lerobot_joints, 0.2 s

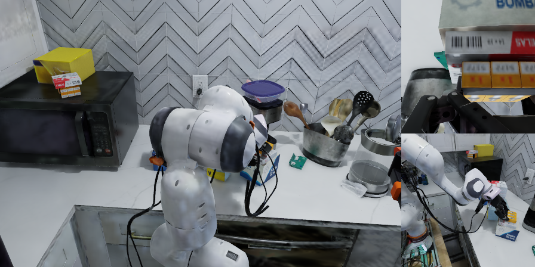R joints -29 -11 0 -140 -62 166 74, 530 -275 149, 47 -51 -72, 74 67 1, 74. Camera -502 21 835, 86 -5 -51, -5 -100 1
{"j1.pos": -29.3, "j2.pos": -10.9, "j3.pos": 0.0, "j4.pos": -139.9, "j5.pos": -61.6, "j6.pos": 166.2, "j7.pos": 74.5, "grip.pos": 83}

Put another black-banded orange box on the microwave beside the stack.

{"j1.pos": -26.1, "j2.pos": -17.9, "j3.pos": -0.8, "j4.pos": -141.1, "j5.pos": -50.7, "j6.pos": 161.2, "j7.pos": 63.9, "grip.pos": 39}
